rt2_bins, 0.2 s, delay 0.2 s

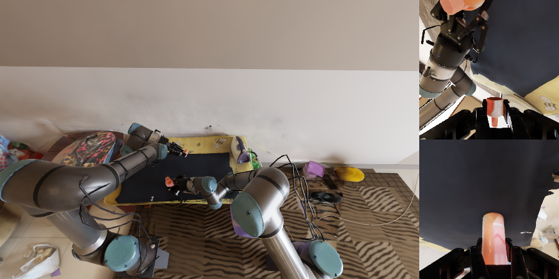R 354 301 123, 22 81 -55, -97 25 0, 42. L 488 218 266, -15 -84 -52, 86 16 -49, 29. Camera -49 54 1049, 64 1 -77, 2 -100 0

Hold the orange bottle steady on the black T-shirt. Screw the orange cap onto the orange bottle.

0 128 128 128 128 128 128 248 121 133 129 118 123 118 255
